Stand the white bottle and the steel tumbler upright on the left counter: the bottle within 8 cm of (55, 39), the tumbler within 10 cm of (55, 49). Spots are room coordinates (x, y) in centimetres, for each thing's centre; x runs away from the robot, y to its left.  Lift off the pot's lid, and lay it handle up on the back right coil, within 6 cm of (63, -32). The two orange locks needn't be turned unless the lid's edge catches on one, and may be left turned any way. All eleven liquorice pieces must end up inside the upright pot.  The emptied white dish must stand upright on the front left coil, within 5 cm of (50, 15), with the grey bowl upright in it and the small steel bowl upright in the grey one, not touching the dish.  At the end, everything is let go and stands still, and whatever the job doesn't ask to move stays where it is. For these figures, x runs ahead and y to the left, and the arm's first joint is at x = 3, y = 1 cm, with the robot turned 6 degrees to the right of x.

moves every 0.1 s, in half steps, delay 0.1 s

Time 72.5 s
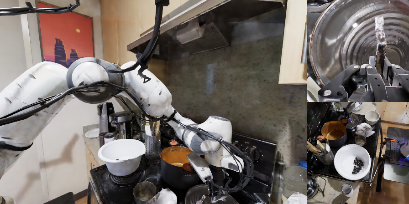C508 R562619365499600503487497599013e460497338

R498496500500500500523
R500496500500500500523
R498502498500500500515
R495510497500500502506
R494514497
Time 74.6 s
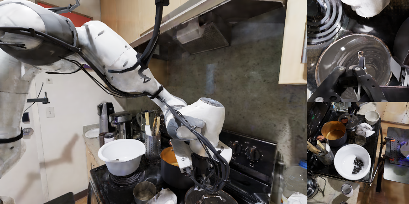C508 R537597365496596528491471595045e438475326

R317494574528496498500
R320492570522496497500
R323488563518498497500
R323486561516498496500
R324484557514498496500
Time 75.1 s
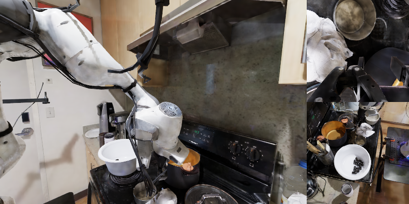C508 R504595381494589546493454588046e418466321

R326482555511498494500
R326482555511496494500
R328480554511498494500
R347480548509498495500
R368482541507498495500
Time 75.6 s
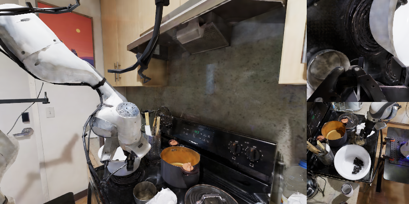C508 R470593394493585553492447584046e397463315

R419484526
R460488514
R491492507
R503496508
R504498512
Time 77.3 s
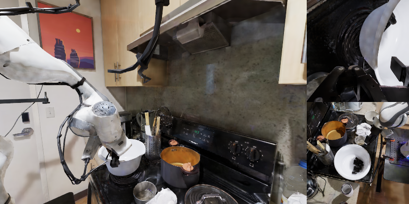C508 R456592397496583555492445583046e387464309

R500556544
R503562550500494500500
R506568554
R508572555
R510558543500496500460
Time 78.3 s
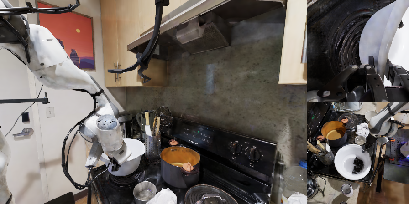C508 R454604406495583556494444583015e402464323

R508508513500494498488
R508508513500494498488
R508508513500494498488
R508508513
R508508513
R508508513
R506508511
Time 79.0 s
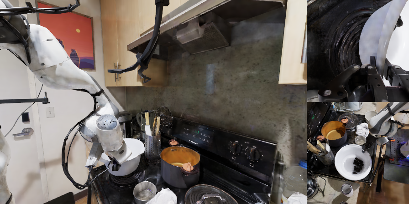C508 R454604406495583556493444582013e402464323

R505496507
R503484504
R502458500
R502432498
R499402496
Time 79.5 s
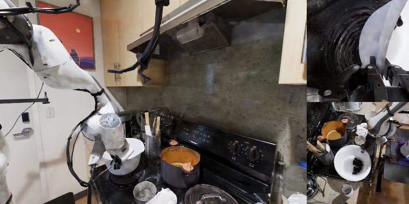C508 R455603408494584554489445583013e402464323

R497380494504506501490
R491398491506506503490
R486428484506506503490
R483458480505504503490
R485478480503504506490
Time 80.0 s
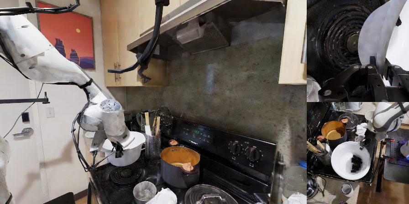C508 R456590410496583555488445583013e394463315

R488484486501504506490
R490482489501504506490
R493480491503504506490
R493480493503502504490
R493480493503502504490
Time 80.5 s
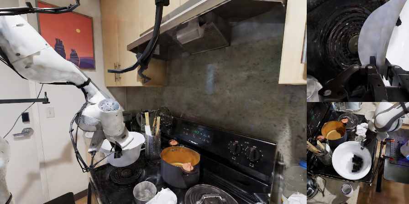C508 R456590409496584554489445583013e392463314

R493480493
R493480493503504504490
R493480493503504504490
R493480493503504504490
R493480493503504504490
R493480493503504504490
R493480493
R493484493
R495490495
R495496497
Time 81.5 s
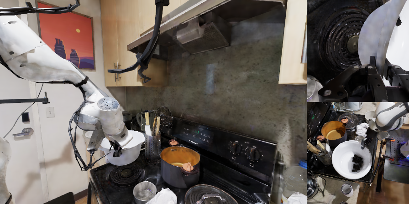C508 R455588408495583555491444583013e390464312

hold
hold
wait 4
R514474484496498499490
R528450466492498497490
R551412444485498492490
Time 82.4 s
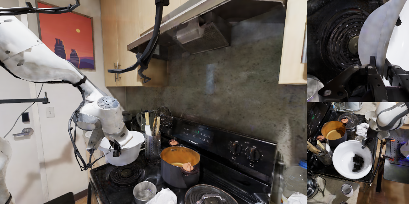C508 R455587406495584554490446584013e387464311

R567384430480498489490
R582364424476498485490
R592358424473500484490
R606362433469498480490
R615370441467496478490
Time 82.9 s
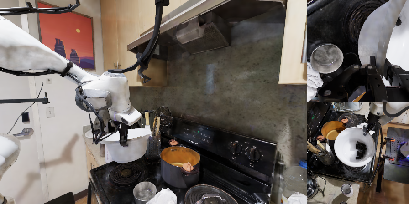C508 R468567391501592538485462591013e374467306

R629382458462494475490
R643392470460494473490
R658406488456492472490
R670418504453490470490
R682432519451490470490
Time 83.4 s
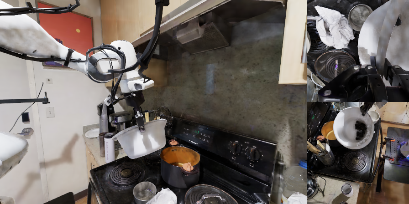C508 R491545378521597511479494598013e374467312

R690444530451488468490
R696456543453488470490
R699466553455490470490
R701478563460490471490
R702490571462492471490
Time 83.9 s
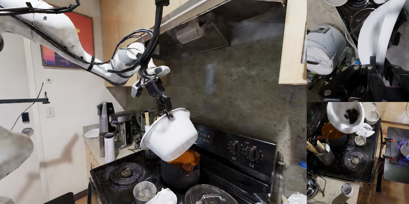C508 R522533376545586477479535591013e394464322

R649502586464492475490
R598512597466494476490
R533516608469494478490
R486514615468494476490
R460512615468494476490
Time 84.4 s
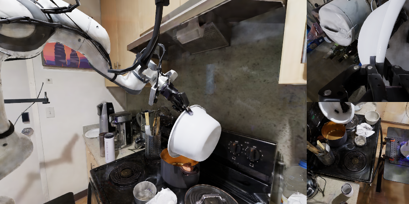C508 R542531385562566457489562578013e419467329

R449512610466494474490
R448520606464494475490
R450530604464494477490
R452540602465496479490
R453544599465496481490
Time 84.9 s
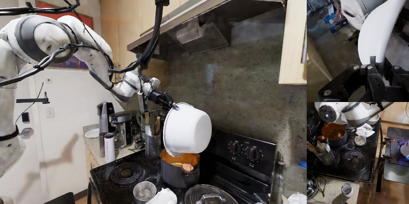C508 R530528400574540445504578562013e424471337

R457548595465498483490
R460552590465498483490
R467552581470498486490
R470554575472498488490
R477550564475500493490
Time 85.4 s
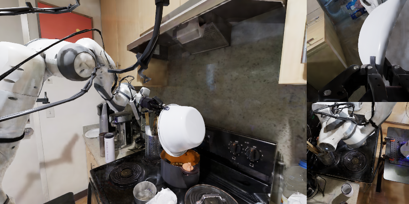C508 R521531413578516440518587546013e430479350

R480548555477500495490
R484546547482500499490
R487544540484500502490
R491542536486498504490
R490540532488498504490
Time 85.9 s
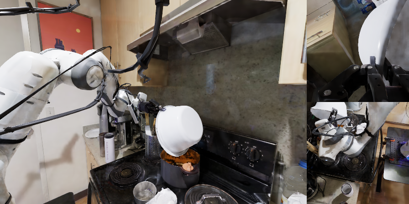C508 R518533418579505439524589539013e431484357

R492538527489498506490
R493538525491498507490
R495538525491498507490
R495538523491498507490
R495538523491498507490
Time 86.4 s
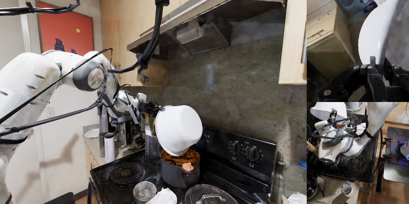C508 R517533419579503439526589538013e432485358

R495538523491498507490
R495538523491498507490
R495538523491498507490
R495540523491498507490
R495536521491498507490
R498524516493500507490
R499512510495500505490
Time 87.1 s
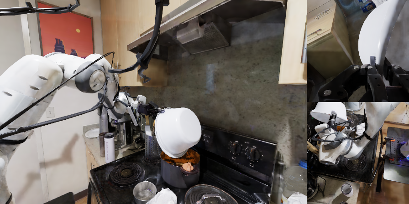C508 R517536421579503439524590537013e432487360

R501506508495500505490
R501504506495500505490
R501506506495500505490
R499506506493500505490
R499508506493500505490
R499508506493498505490
R499508506493498505490
R499508506495498505490
R499506506495498505490
R499506506495498505490
R491492491504498516490
R483478478515498524490
R469464454534498540490
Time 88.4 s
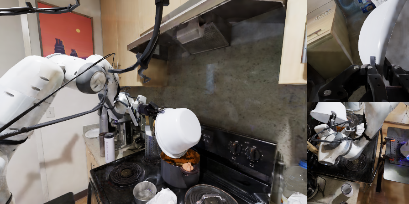C508 R517536421579505438524590537013e431486359

R457450435547496550490
R442450417554494553490
R430454407554490551490
R419478400551490547490
R415502397549490544490
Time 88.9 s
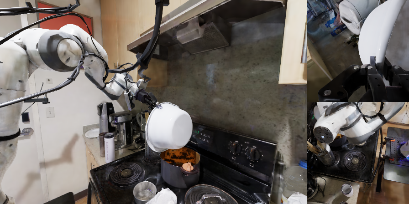C508 R510528411570547445501575566013e420472341

R409528396549492544490
R407546396551492543490
R404566404554494543490
R403580413558496542490
R402600433562498542490
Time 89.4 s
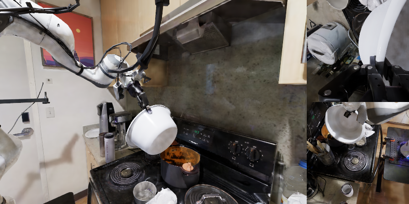C508 R495533395550580467482547587013e393464321

R400614451564500541490
R401628473566500541490
R406638489566502541490
R409644503568504541490
R415646512568506539490
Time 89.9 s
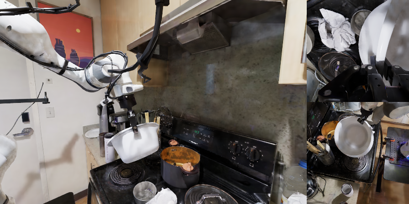C508 R478555388522598500477505597013e381465306

R420638517566508537490
R424630519563508534490
R434616519557508530490
R446608518552510525490
R460600516543510520490
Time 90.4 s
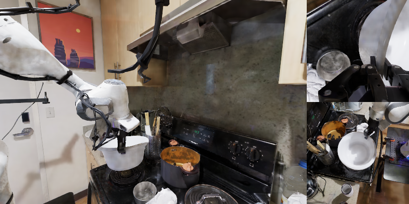C508 R462581392496593538486462592013e387465298

R469596512537510517490
R486594504521508509490
R504592497510506503490
R515576494501506496490
R521558493499504494490
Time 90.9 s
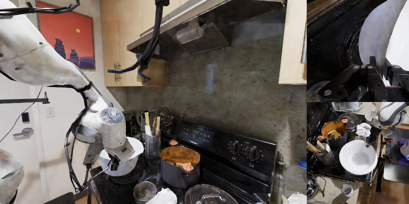C508 R454597395487582555494444582013e402464301

R523540495497504492490
R525530494499504494490
R523524495499506494490
R521522493499506494490
R519518491499506494490
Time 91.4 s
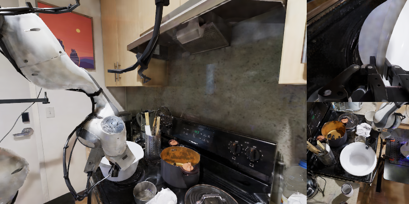C508 R455603395487582555493444582013e407464309

R517518492499506494490
R517514492499506494490
R517514490497506494490
R516512488497504496490
R516512486497504496490
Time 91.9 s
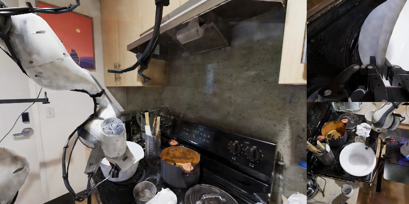C508 R455604396487582556493443582013e408464311

R516512486497504496490
R514512484497504496490
R514512486497504496490
R514512484497504496490
R514512486497504496490
R514512486497504496490
R514512486497504496490
R514512484497504496490
R514512484497504496490
R512512486497504496490
R510512486497504496490
R510512486495504497490
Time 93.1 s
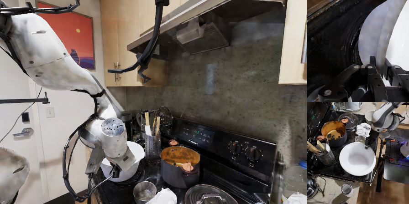C508 R456604396488582556493443582013e408464311

R510512486495504497490
R510512486495504497490
R510512486495504497490
R510512486495504497490
R510512486495504497490
R510512486495504497490
R508512487495504497490
R505512489
R501510492
